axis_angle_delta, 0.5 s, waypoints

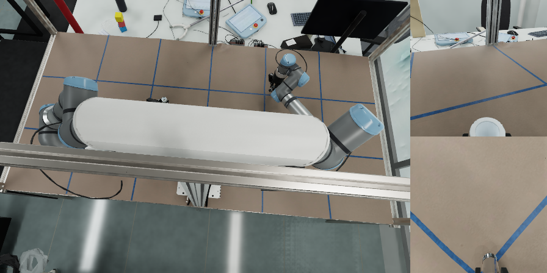R 618 -441 78, 0 0 -100, -77 -64 0, 26. L 440 274 102, 82 -31 -48, -35 -94 0, 42. Camera -266 -24 1541, 32 1 -95, 8 -100 2

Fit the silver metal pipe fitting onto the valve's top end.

right position: 0.0 -0.2 0.2; rotation: 0.02 -0.26 -0.96 0.1; gripper: 0.0
left position: 5.3 -18.3 5.2; rotation: 0.99 -0.11 0.02 1.3; gripper: 0.1
